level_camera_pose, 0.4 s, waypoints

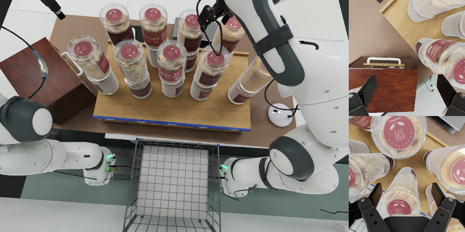R 157 490 470, -13 99 11, 89 7 45, 88. L -395 490 512, 9 100 -3, 70 -8 -71, 88. Camera 970, 4 96 27, 100 -4 0
R539623367487599511589507545088 L401622378509600497570492429088

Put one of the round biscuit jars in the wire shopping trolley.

R500623358473595518572508569088 L403623369515599497532492405088
